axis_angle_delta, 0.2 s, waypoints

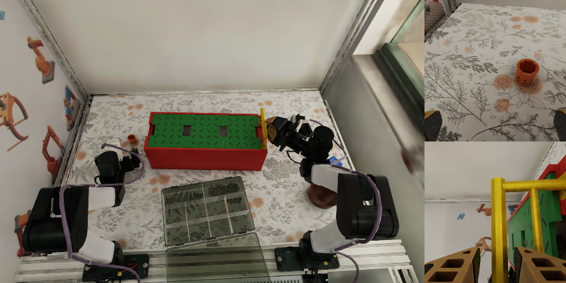R 394 -204 209, 68 74 -1, -2 0 -100, 28. L 386 339 65, 88 19 -43, 20 -98 -1, 93. Camera -102 16 879, 54 -3 -84, -5 -100 1

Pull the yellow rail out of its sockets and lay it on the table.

right position: 0.3 -0.3 -0.1; rotation: 0.00 0.27 -0.96 1.5; gripper: 2.8
left rotation: 0.33 -0.94 0.12 0.1
